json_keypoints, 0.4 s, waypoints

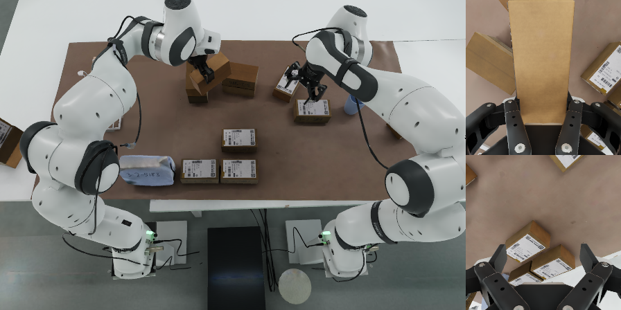R 454 -212 222, -16 31 -94, -70 -70 -12, 88. L 533 123 238, 4 -9 -100, -79 -61 2, 55. Camera -140 10 1135, 37 1 -93, -1 -100 -1
{"right": {"points": [472.2, -249.3, 334.9, 491.7, -173.9, 228.8, 415.5, -249.9, 216.1]}, "left": {"points": [527.7, 133.4, 357.0, 503.2, 100.0, 238.4, 562.6, 145.4, 236.9]}}

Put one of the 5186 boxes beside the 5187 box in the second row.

{"right": {"points": [442.1, -222.0, 367.6, 437.6, -125.5, 278.1, 390.2, -217.7, 246.7]}, "left": {"points": [477.3, 128.5, 375.4, 471.0, 103.4, 256.9, 504.6, 112.6, 258.3]}}
